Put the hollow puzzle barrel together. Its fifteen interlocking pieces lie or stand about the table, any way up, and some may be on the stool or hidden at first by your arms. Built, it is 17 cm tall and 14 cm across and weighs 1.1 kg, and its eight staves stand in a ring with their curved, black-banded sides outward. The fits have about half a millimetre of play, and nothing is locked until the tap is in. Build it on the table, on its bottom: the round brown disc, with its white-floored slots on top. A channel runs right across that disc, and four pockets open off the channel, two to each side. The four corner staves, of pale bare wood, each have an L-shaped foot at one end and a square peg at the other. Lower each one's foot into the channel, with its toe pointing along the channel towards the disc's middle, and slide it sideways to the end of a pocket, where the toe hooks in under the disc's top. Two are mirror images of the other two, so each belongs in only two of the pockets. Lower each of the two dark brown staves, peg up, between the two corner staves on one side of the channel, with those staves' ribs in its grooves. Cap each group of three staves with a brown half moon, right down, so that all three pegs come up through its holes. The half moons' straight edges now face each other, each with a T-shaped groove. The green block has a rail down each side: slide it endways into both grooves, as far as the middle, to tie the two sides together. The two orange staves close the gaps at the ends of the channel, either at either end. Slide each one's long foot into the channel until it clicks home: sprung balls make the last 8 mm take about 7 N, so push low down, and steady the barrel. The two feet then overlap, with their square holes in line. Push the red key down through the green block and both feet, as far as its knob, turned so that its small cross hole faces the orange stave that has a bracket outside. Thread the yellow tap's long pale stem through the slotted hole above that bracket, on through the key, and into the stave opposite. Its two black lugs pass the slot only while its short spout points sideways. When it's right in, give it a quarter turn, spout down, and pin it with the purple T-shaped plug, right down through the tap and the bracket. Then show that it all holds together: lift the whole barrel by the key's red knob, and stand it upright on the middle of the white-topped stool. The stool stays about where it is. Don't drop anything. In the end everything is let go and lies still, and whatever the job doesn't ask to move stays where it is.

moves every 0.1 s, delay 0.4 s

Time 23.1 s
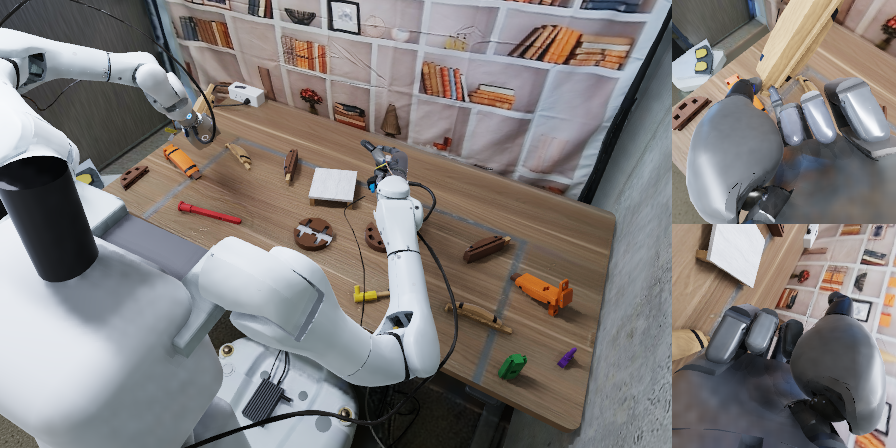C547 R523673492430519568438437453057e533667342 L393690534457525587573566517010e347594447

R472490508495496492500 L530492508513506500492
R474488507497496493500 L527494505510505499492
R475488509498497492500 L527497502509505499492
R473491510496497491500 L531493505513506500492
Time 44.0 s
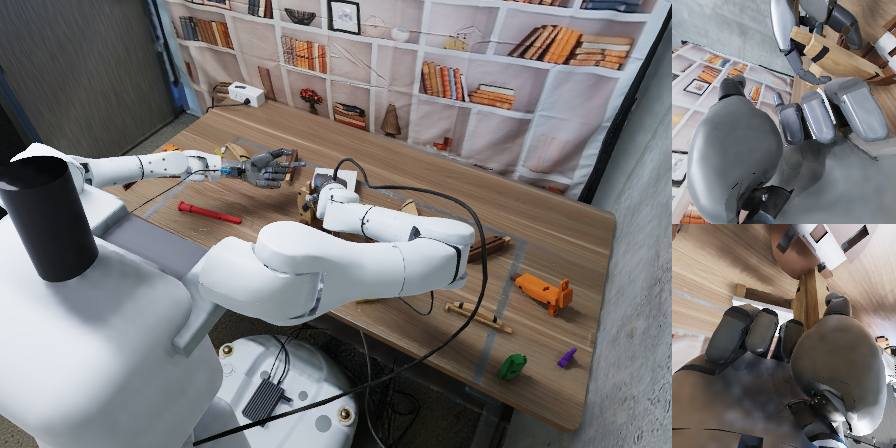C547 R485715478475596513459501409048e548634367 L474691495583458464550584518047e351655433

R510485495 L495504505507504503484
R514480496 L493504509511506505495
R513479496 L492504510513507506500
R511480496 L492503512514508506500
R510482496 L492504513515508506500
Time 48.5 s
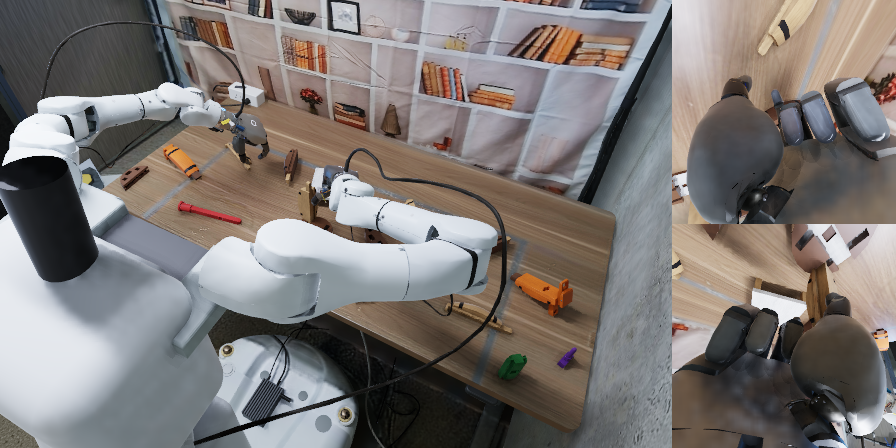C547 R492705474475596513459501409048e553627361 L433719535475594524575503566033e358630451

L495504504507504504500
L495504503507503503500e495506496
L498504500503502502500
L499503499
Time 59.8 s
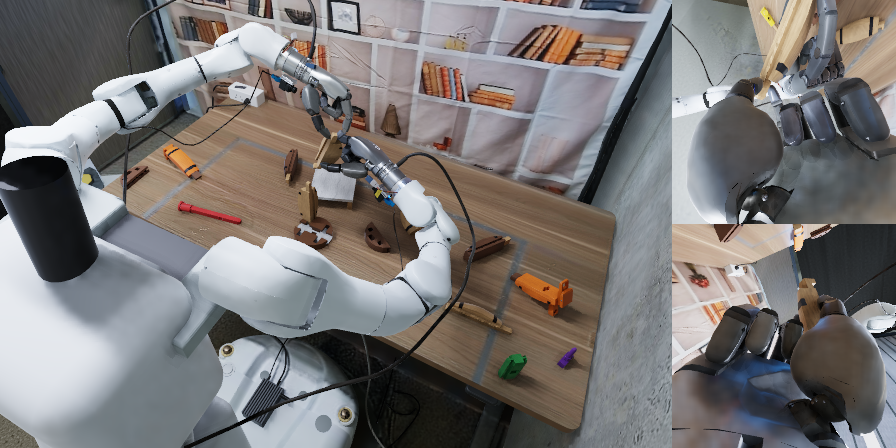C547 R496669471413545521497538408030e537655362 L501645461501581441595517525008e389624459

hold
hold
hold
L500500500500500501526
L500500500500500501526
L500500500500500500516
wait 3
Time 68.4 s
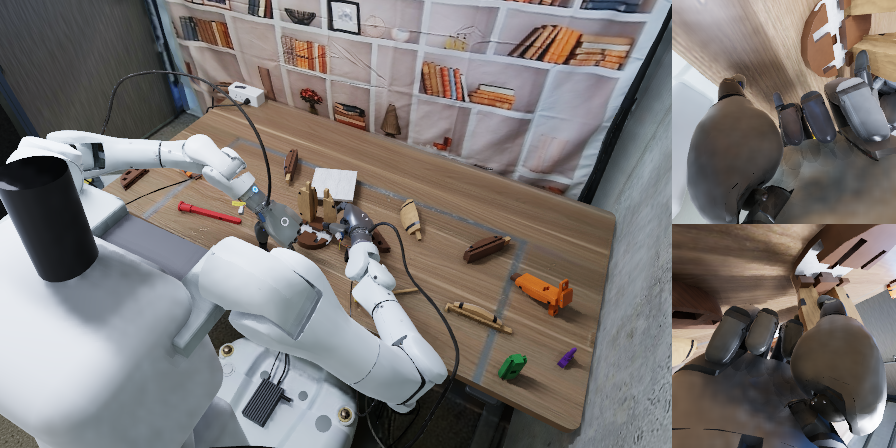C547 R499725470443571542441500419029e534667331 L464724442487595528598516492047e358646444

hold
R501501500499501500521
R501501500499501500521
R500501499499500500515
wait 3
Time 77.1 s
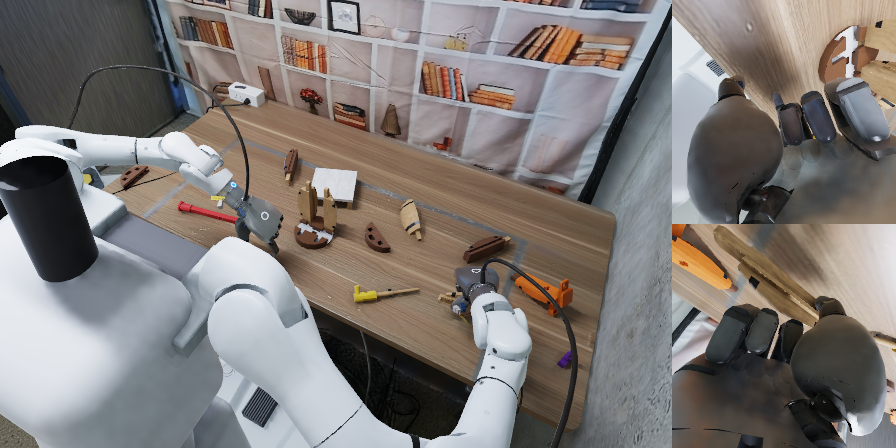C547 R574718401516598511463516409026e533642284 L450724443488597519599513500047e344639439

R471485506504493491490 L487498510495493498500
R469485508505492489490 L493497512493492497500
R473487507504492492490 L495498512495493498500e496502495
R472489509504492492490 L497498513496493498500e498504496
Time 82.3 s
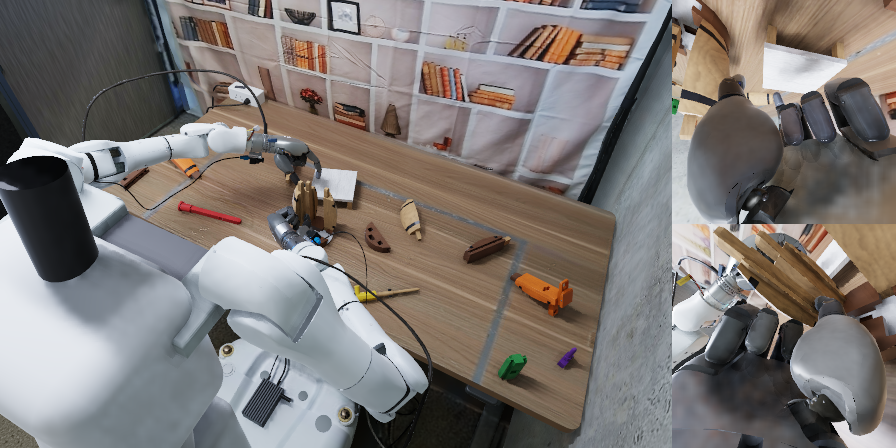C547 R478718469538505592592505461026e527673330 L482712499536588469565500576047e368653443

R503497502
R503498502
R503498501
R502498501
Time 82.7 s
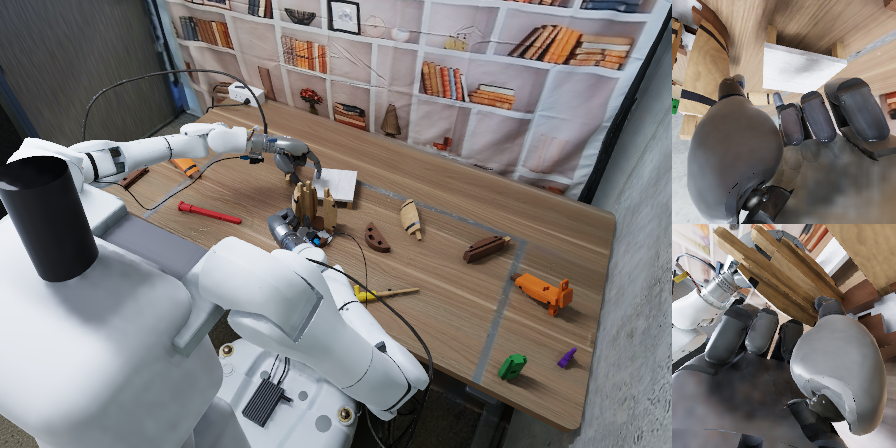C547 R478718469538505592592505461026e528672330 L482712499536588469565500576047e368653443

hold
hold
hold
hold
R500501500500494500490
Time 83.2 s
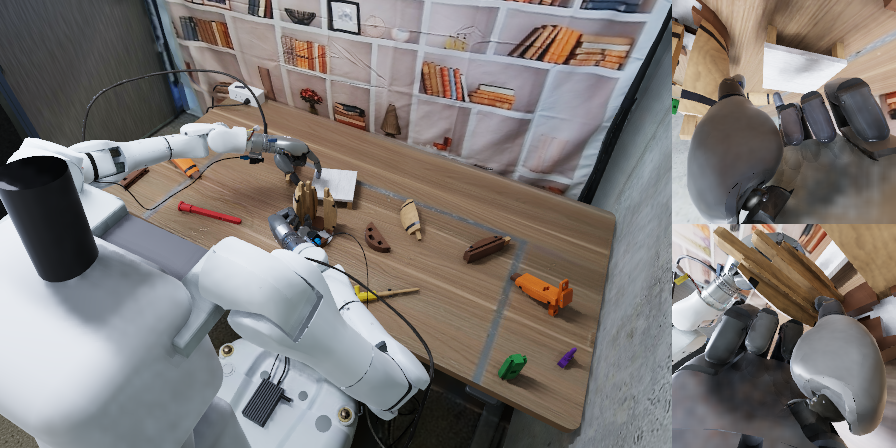C547 R479718469539505592592505461026e529672331 L482712499536588469565500576047e368653443

R501503501500488500490
R506504502501487500490
R506505501501487500490
R504510500500492500490
R504513501e503497507
R500513500e501499506
R498509499
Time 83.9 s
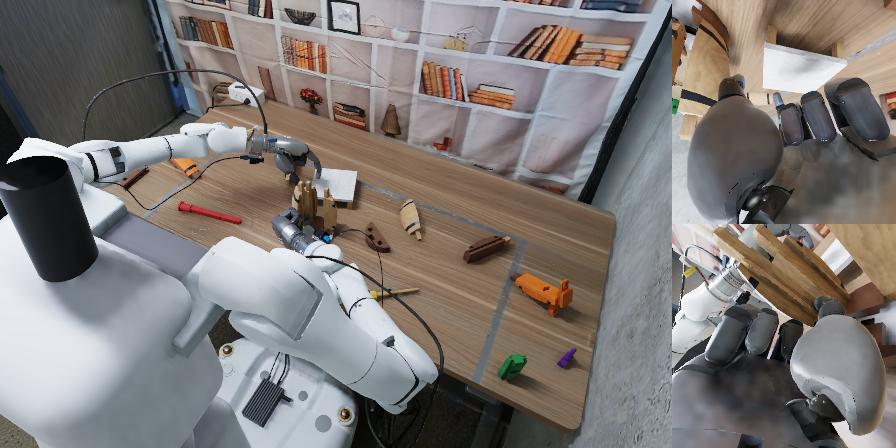C547 R478718469521504598598507479026e531669332 L482712499536588469565500576047e368653443

R499507499
R498505498
R498503497
R498503497
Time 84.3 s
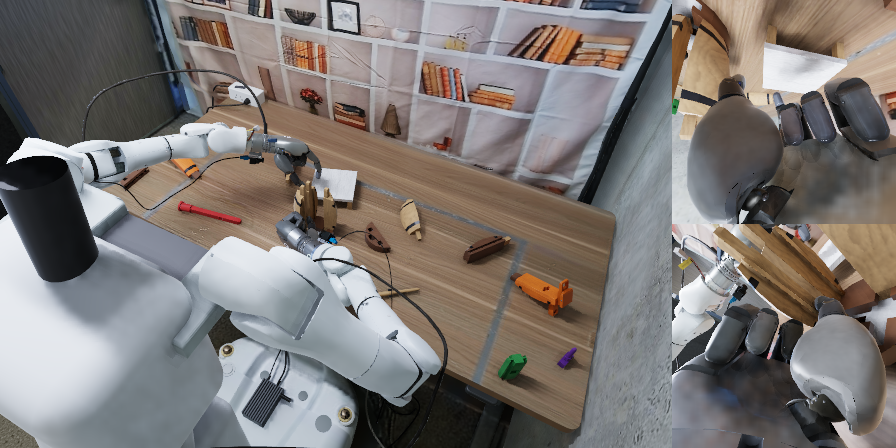C547 R480722470519504598598507481026e532668335 L482712499536588469565500576047e368653443

R497503496
R497502495e504496501
R496502494e505495500
R496501494
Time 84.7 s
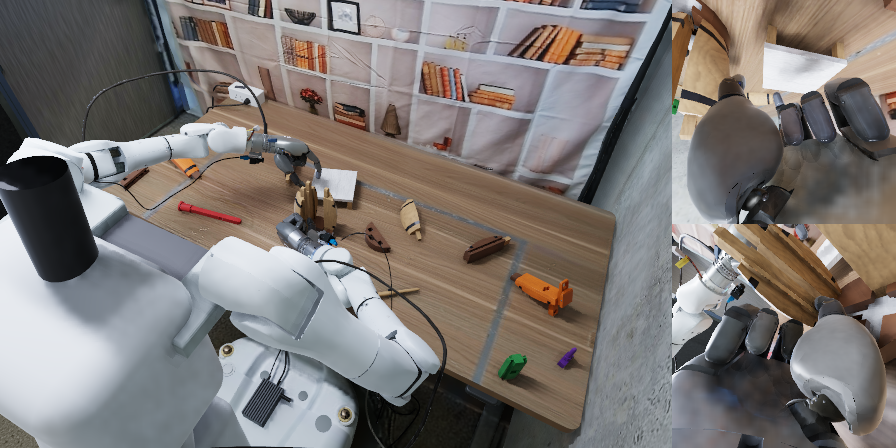C547 R480723470519504598598507481026e532669335 L482712499536588469565500576047e368653443

R497500496
R498501498
R498501499
R498501499
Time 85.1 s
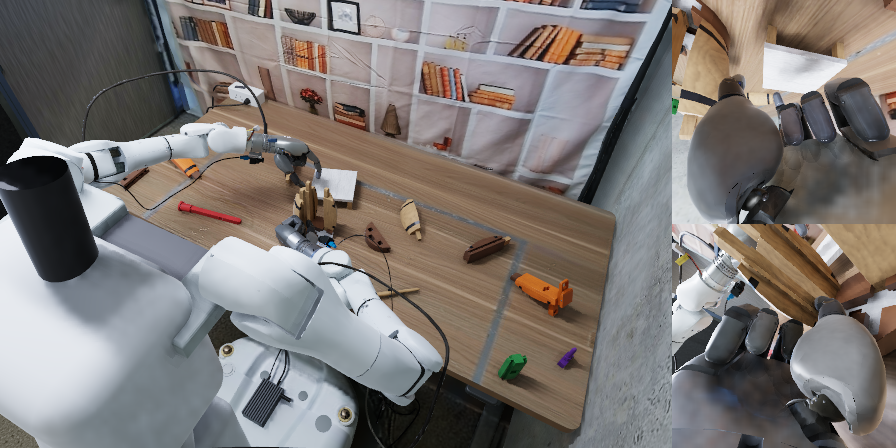C547 R479723468519504598598506481026e533668335 L482712499536588469565500576047e368653443

R498501499
R498501499
R499501499
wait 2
R499501498
R499501498500498500490
R498501495
R497500493
R498500495
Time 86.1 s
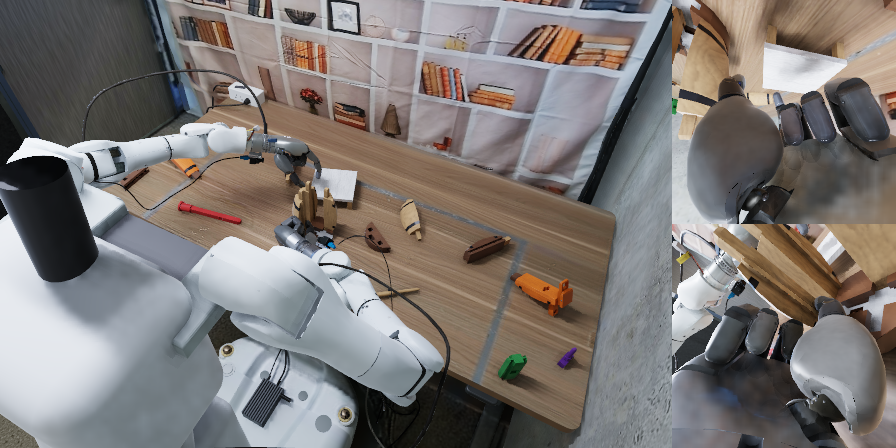C547 R478723467519504598598506481026e534667334 L482712499536588469565500576047e368653443

R498501494
R498500494
R498500494e505495499
R498500494e505495500
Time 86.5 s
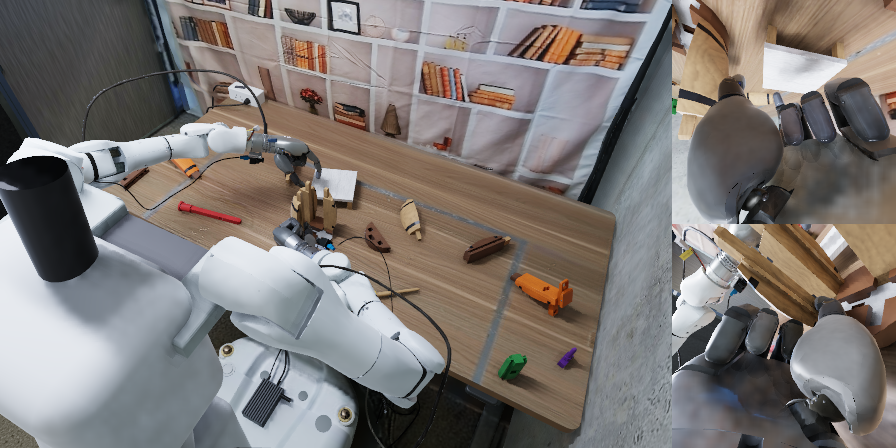C547 R477723466517504598598507482026e534667333 L482712499536588469565500576047e368653443

R498500494
R498500495
R500500497
hold
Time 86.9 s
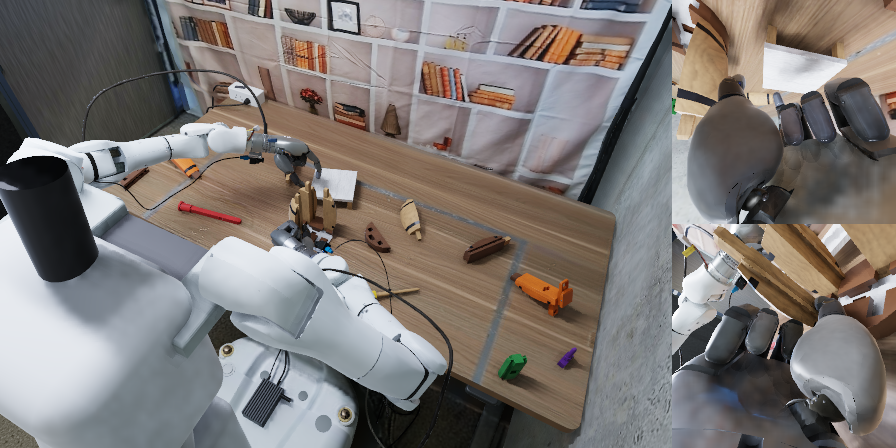C547 R476724463517504598598507482026e535667332 L482712499536588469565500576047e368653443

hold
hold
R500500499500500500525
R500500500500500500525
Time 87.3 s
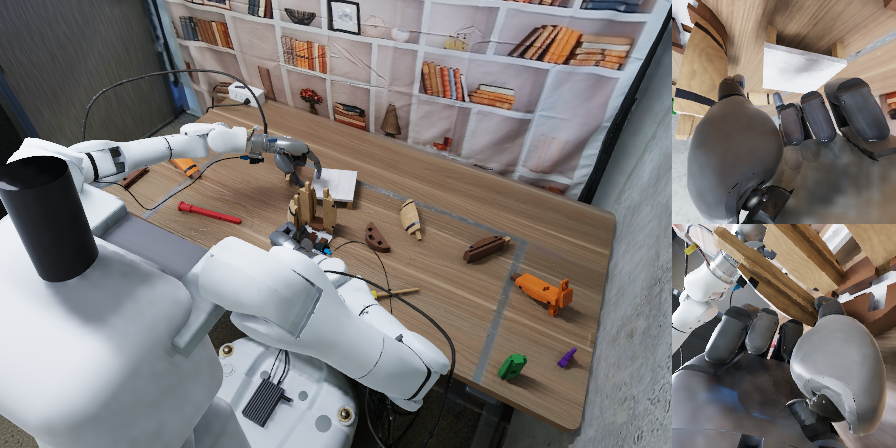C547 R476723462517504598598507482026e535666332 L482712499536588469565500576047e368653443

R500500500500500500519
hold
hold
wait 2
R499500487
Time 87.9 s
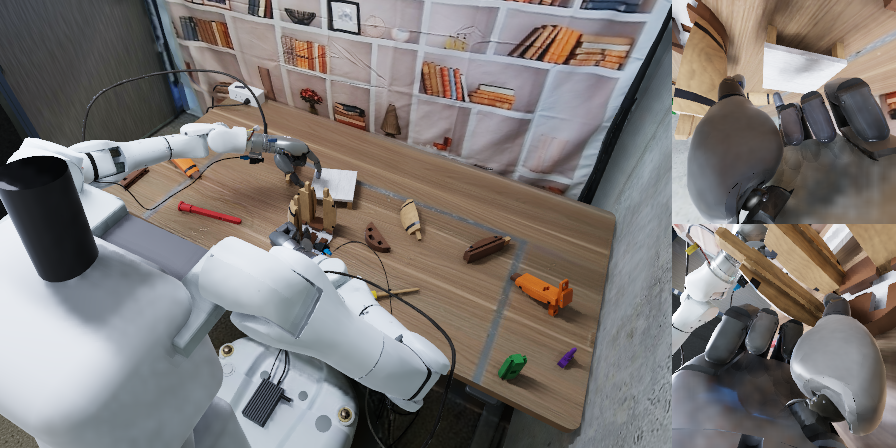C547 R476723462517504598598507483044e536666331 L482712499536588469565500576047e368653443

R497500473
R507501468499504504500
R518500470499507508500
R521501477499507507500
R524501480499508508511
R527500480500510510511
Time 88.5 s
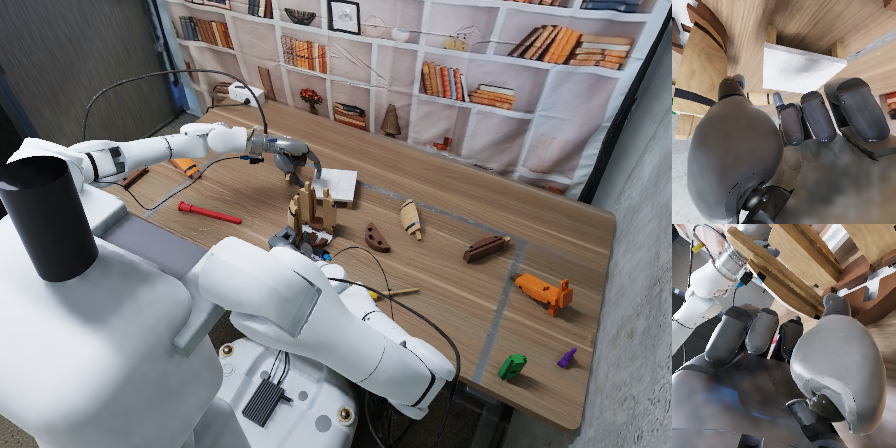C547 R476723456518504598598507481044e537664327 L482712499536588469565500576047e368653443

R524501483500509508505
R525503483499510509500
R530501483499512511500
R522502488499508507500
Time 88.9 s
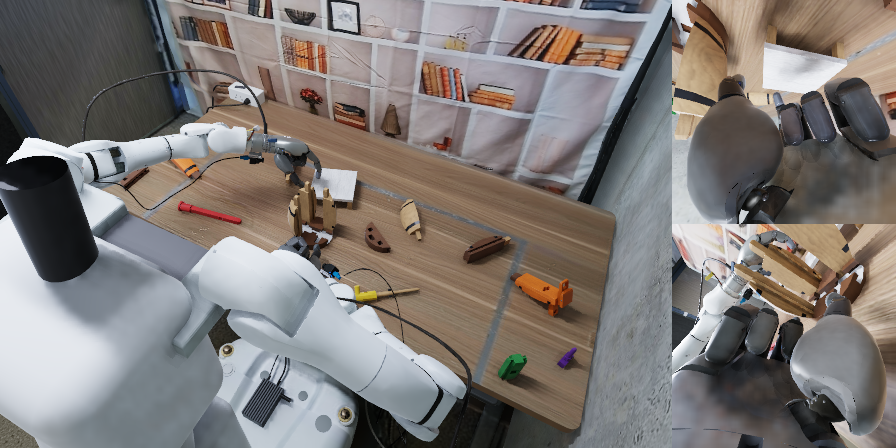C547 R486722446530507595593521469054e539660318 L482712499536588469565500576047e368653443

R521503489499509508500
R527499489499512512500
R531501488499513512500
R529501490499514512500
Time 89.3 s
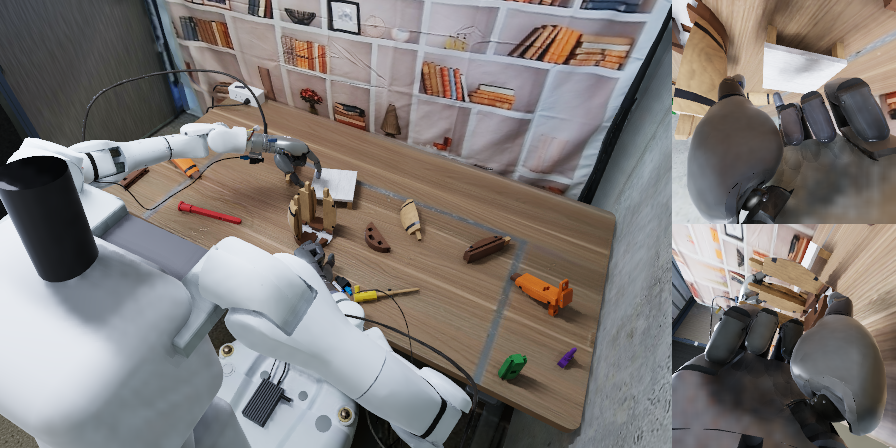C547 R495722440540512591585531458054e539658313 L482712499536588469565500576047e368653443

R527501493499514513500
R525500495499513513500
R524499498500513513500
R523498500500514513500
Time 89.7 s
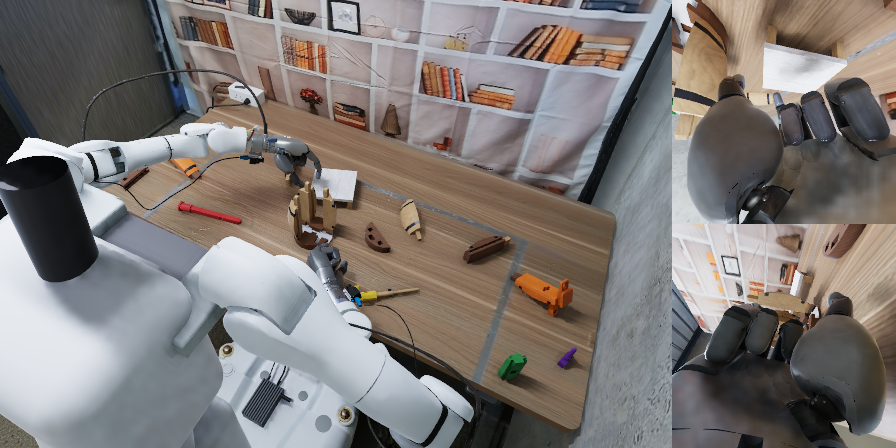C547 R507722436554522581569544442054e538657309 L482712499536588469565500576047e368653443

R521498502500514513500
R520497503500513513500
R520498505500513513500
R520497506500514513500
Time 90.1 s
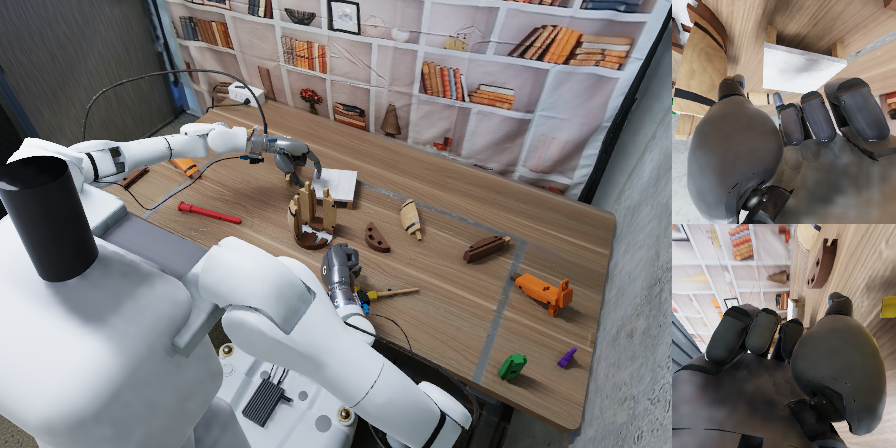C547 R518723435564534569546554430054e537657307 L482712499536588469565500576047e368653443

R519497507500514514500
R518496508501513513500
R518496509501513513500
R519496510500514513500
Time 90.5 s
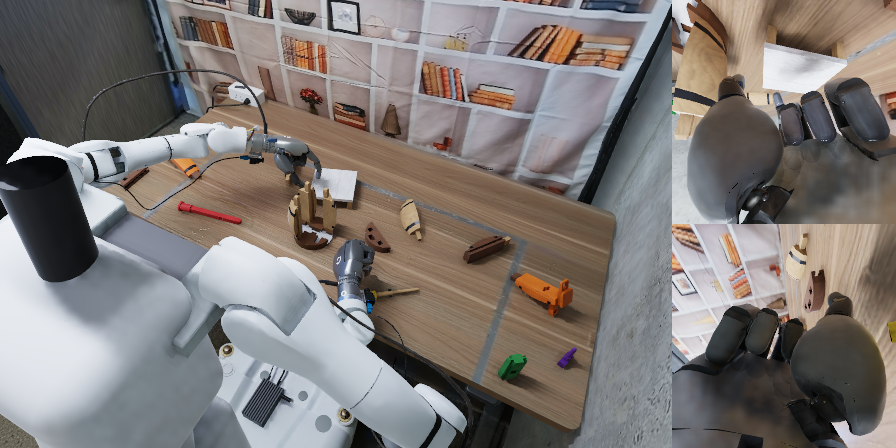C547 R525722436568546557524560424054e536659307 L482712499536588469565500576047e368653443

R520494511500514513500
R519493511501514513500
R519493512501514513500
R519494512501513513500
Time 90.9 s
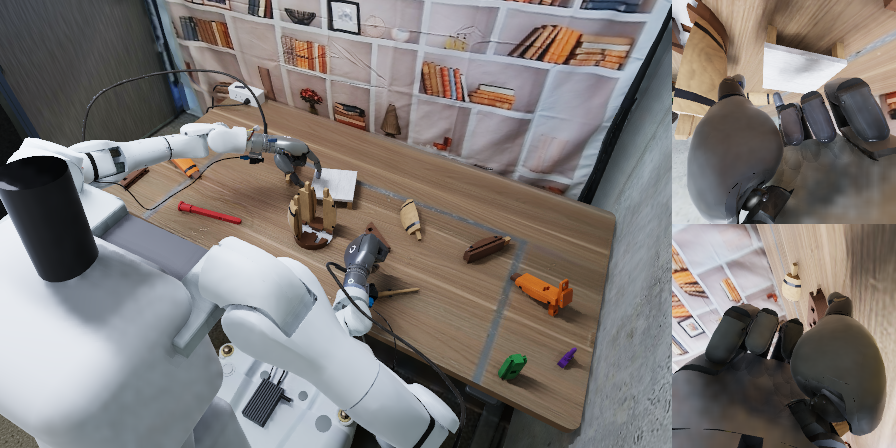C547 R534723438568561541494560421054e534662309 L482712499536588469565500576047e368653443

R519494513501513513500
R519494514501514513500
R518493515501514513500
R519493516501514512500
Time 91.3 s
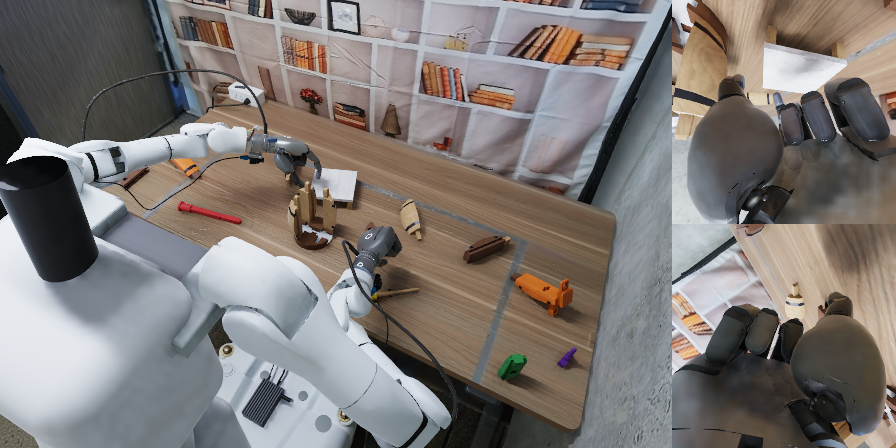C547 R541722442561574528467556424054e532666313 L482712499536588469565500576047e368653443

R518494517501514512500
R517494519501514513500
R516494521501514513500
R516493523501514513500
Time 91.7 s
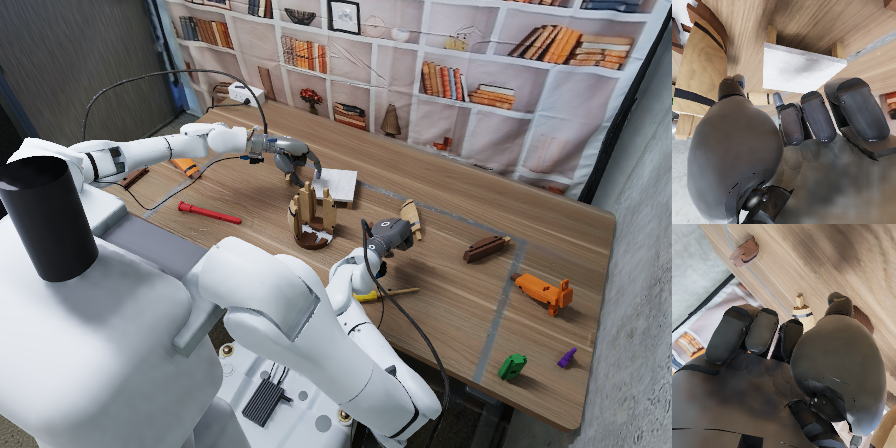C547 R548722447551585516443547433054e529670321 L482712499536588469565500576047e368653443

R514494525501514513500
R514494527501514512500
R512494530500514513500
R511494533500514513500
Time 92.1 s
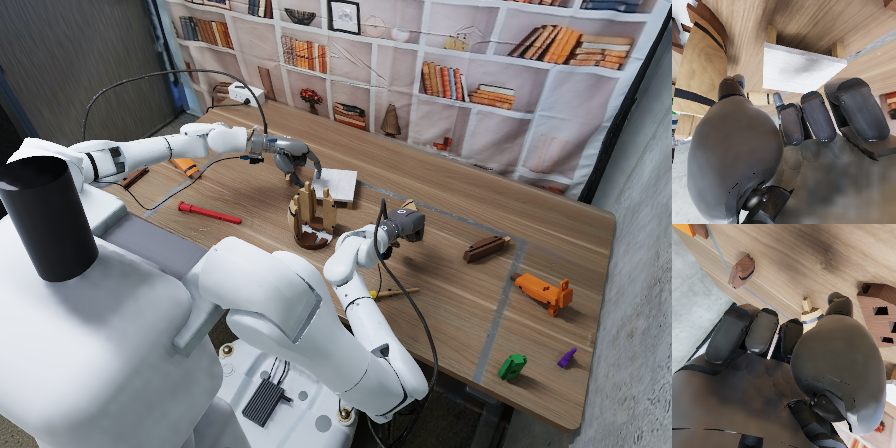C547 R553721454536593507423534446054e526673333 L482712499536588469565500576047e368653443

R509492537501514513500
R507493538501514513500
R505493537501513511500
R504494532500510509500
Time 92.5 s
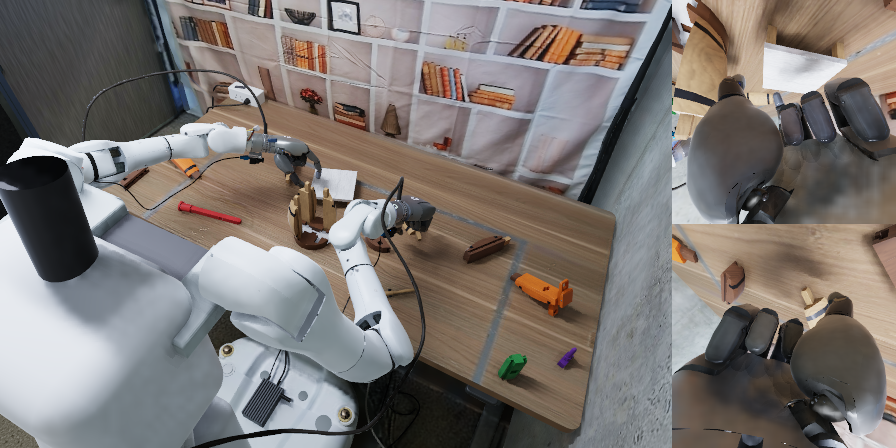C547 R556721462521598501410520460054e522673348 L482712499536588469565500576047e368653443

R502495525500508507500
R503495518500506505500
R502497515500504504500
R501498513501504503500
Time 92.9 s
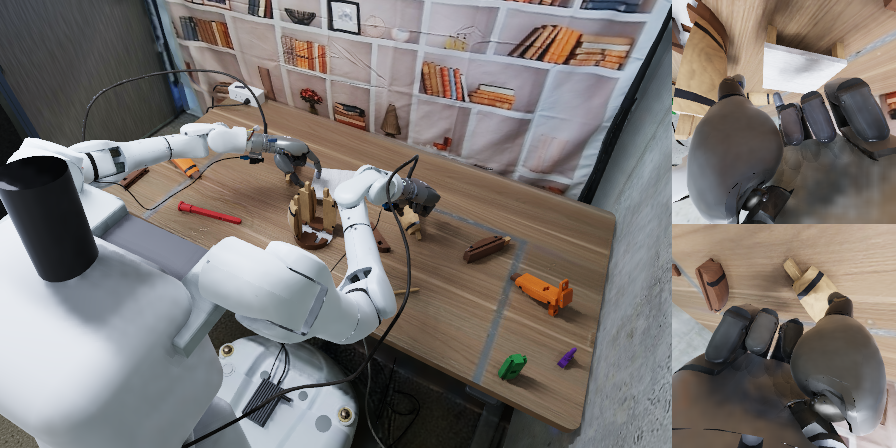C547 R558720478502600498402502478054e516668369 L482712499536588469565500576047e368653443

R500497511501503503500
R499498509500503503500
R501498509500503502500
R500498510500502502500
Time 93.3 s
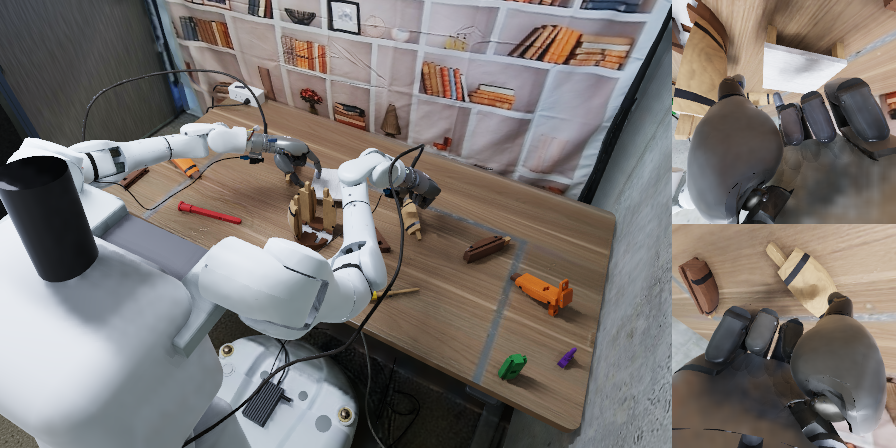C547 R558719484497600498401496485054e513662380 L482712499536588469565500576047e368653443

R500498509500502502500
R501497507
R500498505
R500499502
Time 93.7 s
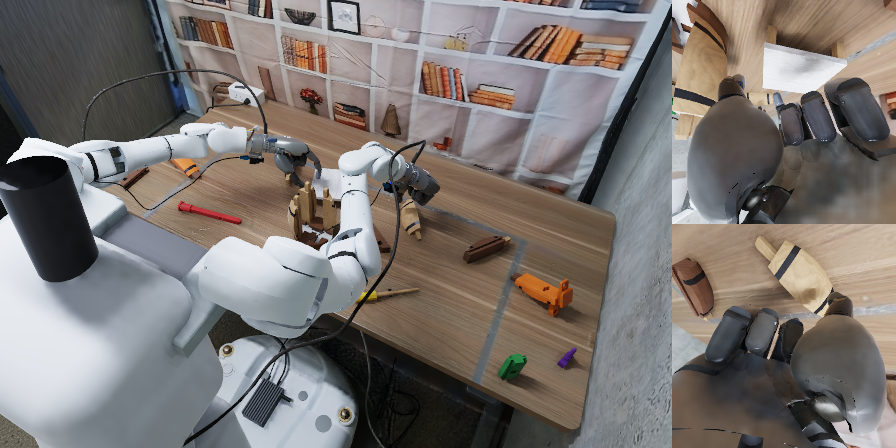C547 R558719487493600498401493489054e510659385 L482712499536588469565500576047e368653443

hold
hold
hold
R499509501500501501500
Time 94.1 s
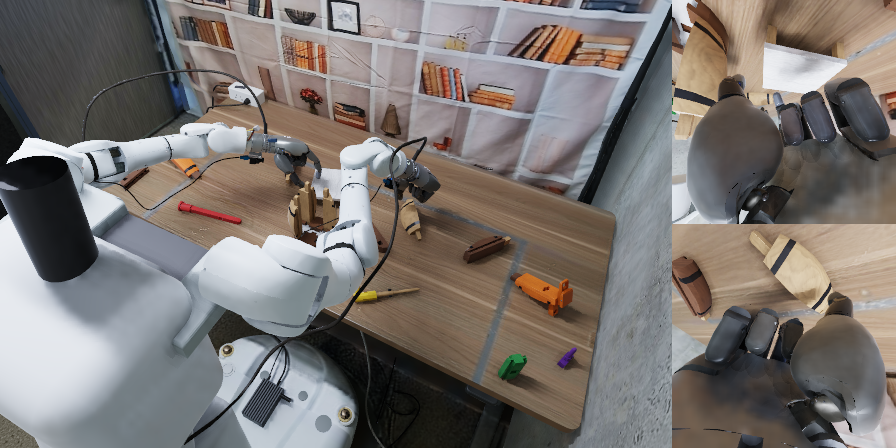C547 R558719488492600498401492490054e509656387 L482712499536588469565500576047e368653443

R498518501
R498515499
R499513499
R499515499
R498515499
R498513498
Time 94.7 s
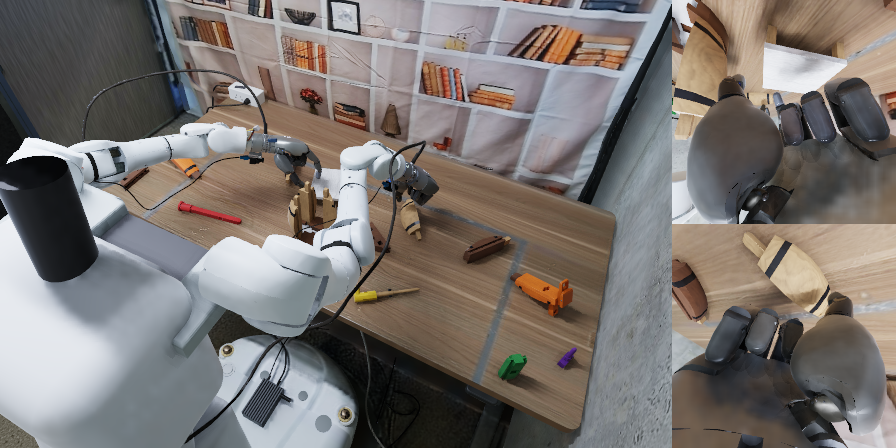C547 R558723489492600499401491491054e507656388 L482712499536588469565500576047e368653443

R499511498
R499510499
R499509499
R498508499
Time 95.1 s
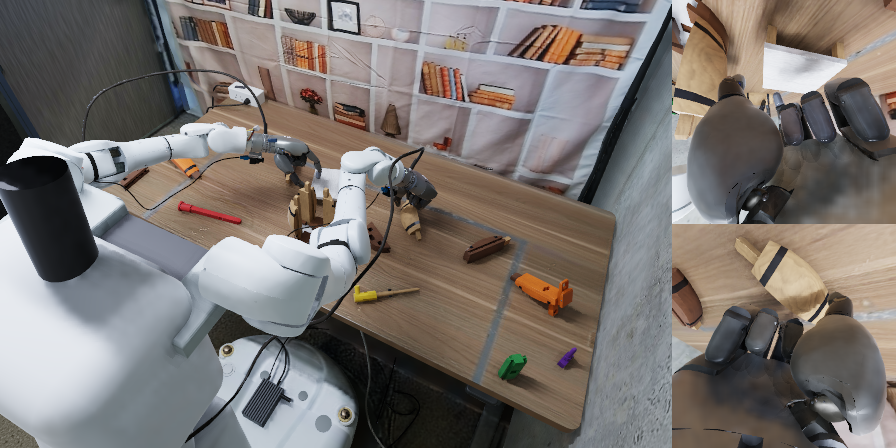C547 R558728489492600499401492491054e506656389 L482712499536588469565500576047e368653443

R499507499
R499506500
R499504500500501500460
R499502500500501501460
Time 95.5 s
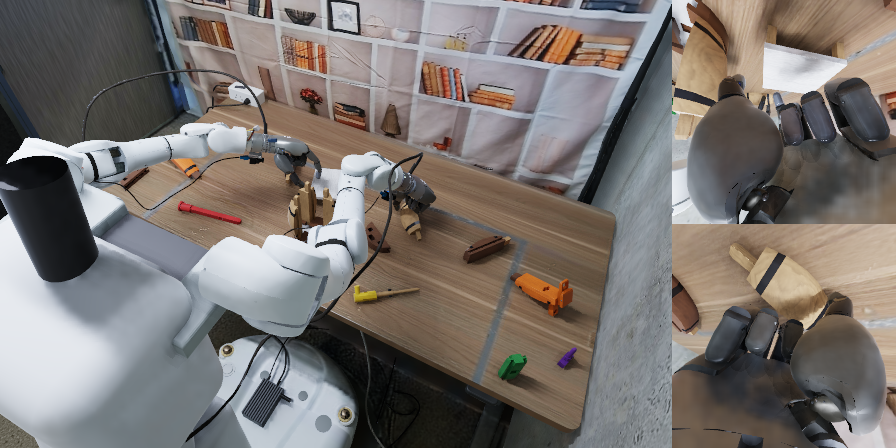C547 R557731489492600499401492491054e505655390 L482712499536588469565500576047e368653443

R500499500500500500472
R501499500500500500473
R501499500500500500473
hold
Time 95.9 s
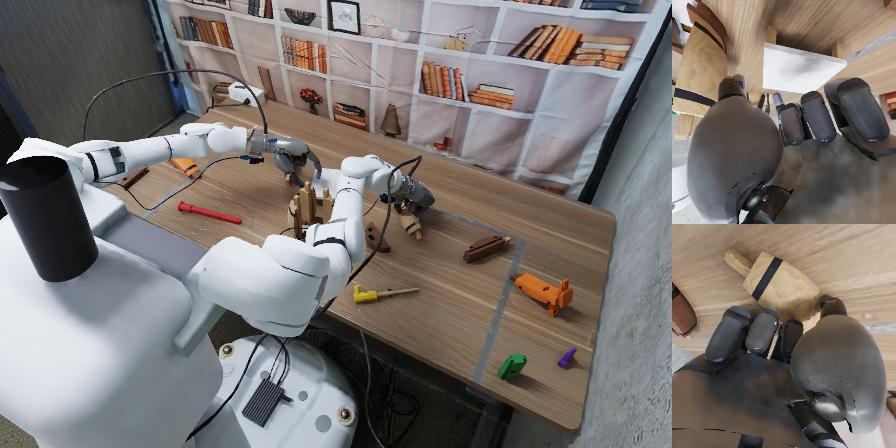C547 R557733489491600499401491491031e504655390 L482712499536588469565500576047e368653443

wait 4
R501486500 L500499499502500503500
R501472500 L500498499504500505500
R504472489500496495490 L501496499506500506500
R504479476499492491490 L500497499506500506500
R501494474499493493490 L500496499504500504500
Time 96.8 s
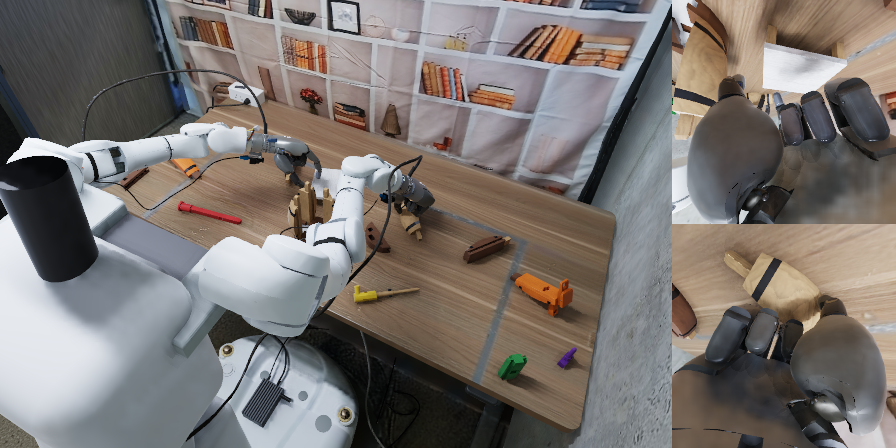C547 R557732488490599498401490492031e506657388 L482712499534589470565500576047e367652443

R499500473499492493490 L499497499505500505500
R500499468498490490490 L499498500507500507500
R500501472498491491490 L500496498505501505500
R496504472498490491490 L501495498506501506500
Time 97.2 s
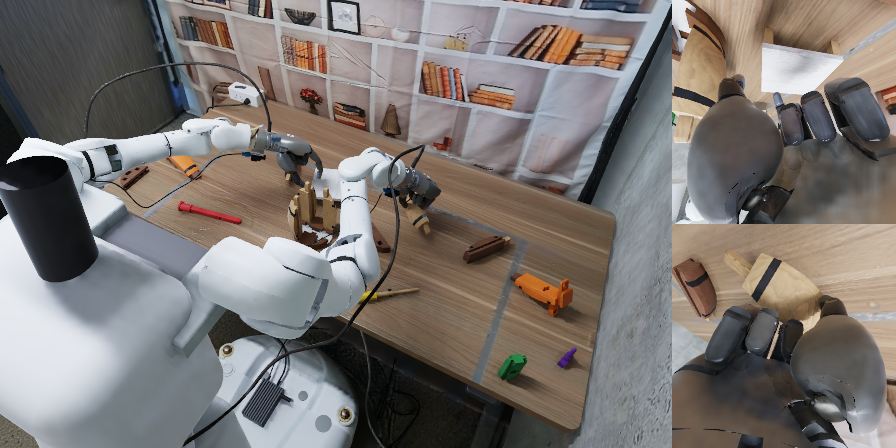C547 R559722481499600497401498485031e512663378 L482710498528593476565500576047e365651444

R496500469498487488490 L499497500509500509500
R496500466497486487490 L501494498509500509500
R493502468496486487490 L502493497509501509500
R491500473497486487490 L501494498509501508500
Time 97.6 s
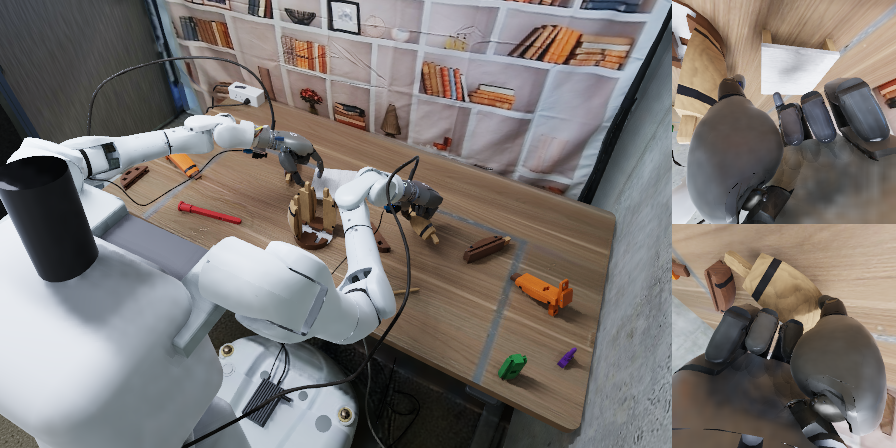C547 R560721472511599496404509474031e518670364 L482710498520596483566499576047e364650444

R490500476497486487490 L502494498508500507500
R488501478497487486490 L501496497507500507500
R487501480497487486490 L502496497506501507500
R485501482497486487490 L503497497503501504500
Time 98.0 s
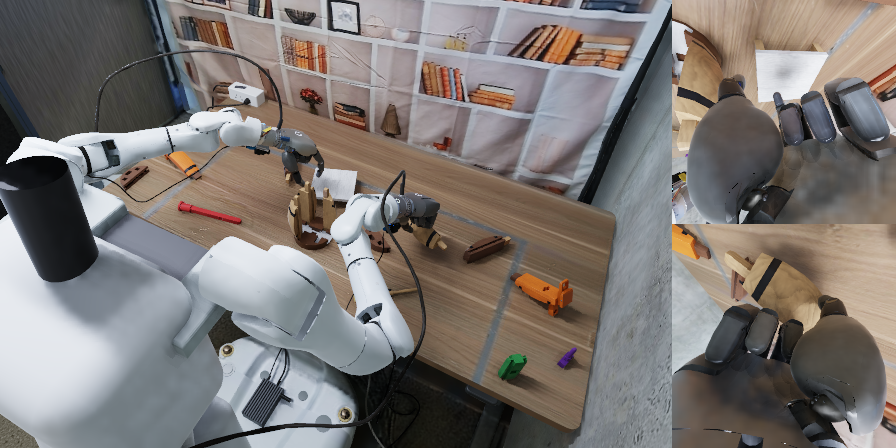C547 R560719458532595497415527455031e525673345 L482708499505600498566498575047e364648445

R485501484497486487490 L503497498
R484500486497486487490
R483501487497486487490
R483500489497486487490
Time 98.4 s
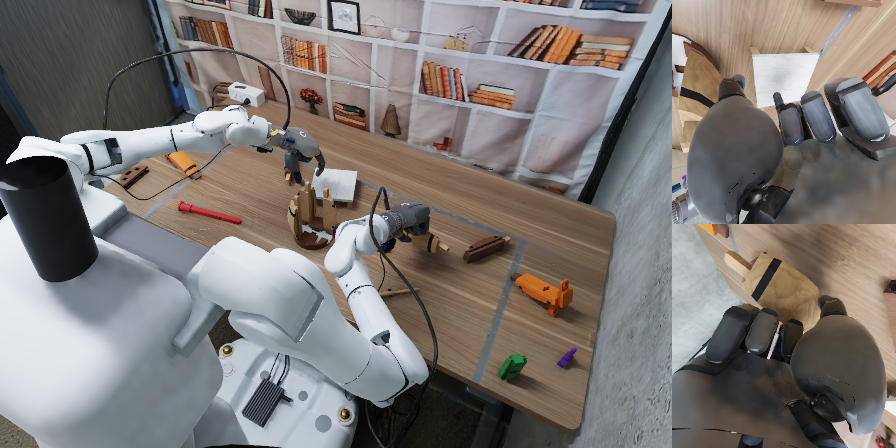C547 R556718451551586501432541439031e529671332 L482707498496600506566498575047e366648446

R483500490497487487490
R483500491497487487490
R482500491497486487490
R483500491497486486490
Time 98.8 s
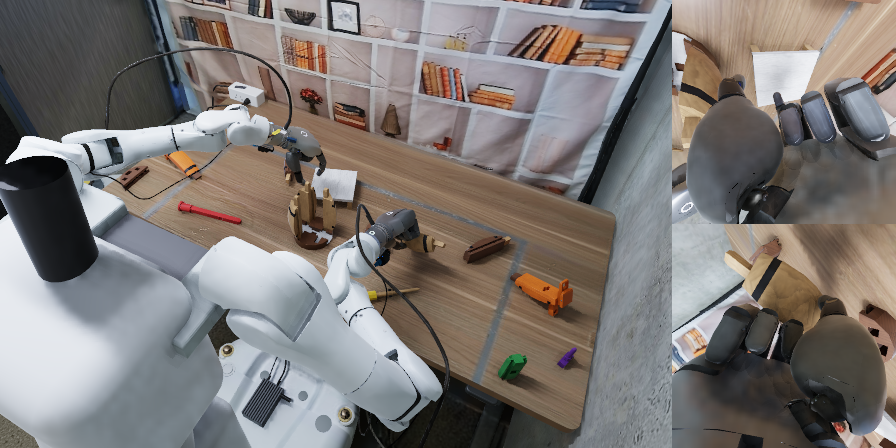C547 R550717446566575510454550426031e532668323 L482706498496600506566498575047e366648446

R483500491497487486490
R482501492497487487490
R482500492497486487490
R482499493497486487490
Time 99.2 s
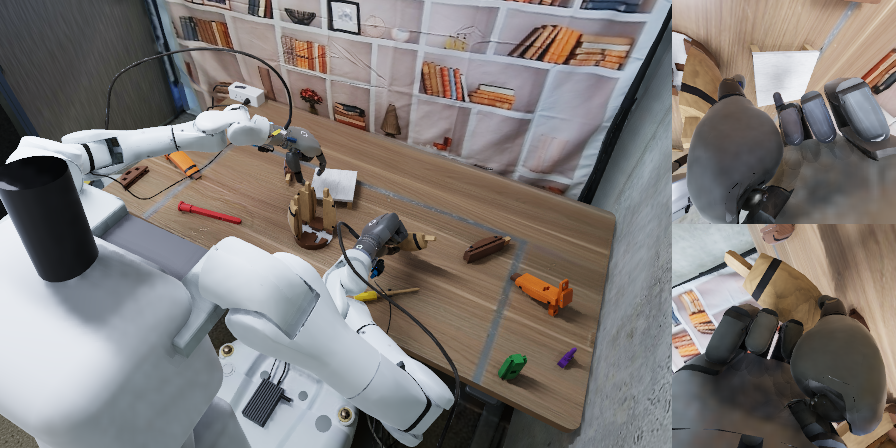C547 R545716443575563520477554419031e535664318 L482706498496600506566498575047e366648446

R482499494497487487490
R481499496497487487490
R481499498497487487490
R480499500497487487490
